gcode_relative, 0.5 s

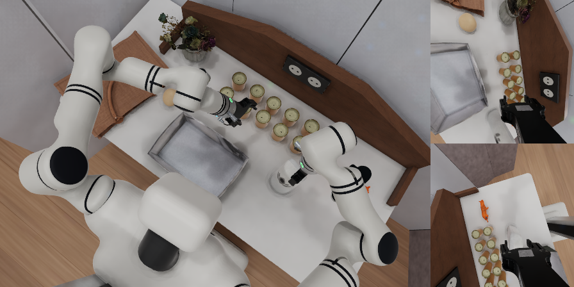R 347 -155 236, 6 -5 -100, -97 22 -6, 60. L 408 74 200, 40 -26 -88, 87 -20 45, 61. Camera 76 -66 1118, 22 17 -96, 59 -81 -1

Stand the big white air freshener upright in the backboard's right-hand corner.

T1 G91 G1 X1.4 Y15.4 Z-5.7 A-1.3 B2.4 C-0.9 S62.0
T2 G91 G1 X6.0 Y22.7 Z4.1 A0.0 B0.0 C0.0 S61.7
